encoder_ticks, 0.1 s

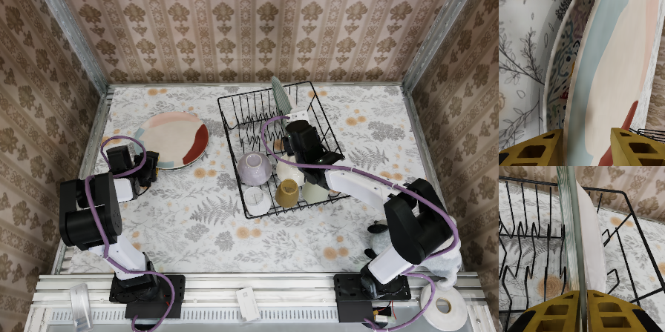R joints 35 92 56 2 29 4, 414 -117 176, 87 1 -49, 13 -97 21, 3. L joints 13 96 33 21 23 -71, 385 330 45, 74 -22 -63, 61 -16 78, 27. Camera -164 24 992, 49 0 -87, 0 -100 0
2441,3093,2687,2070,2378,2093,3,2201,3140,2422,2282,2310,1243,27

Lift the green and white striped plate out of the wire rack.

2442,3055,2697,2063,2383,2075,0,2182,3135,2476,2124,2257,1268,28
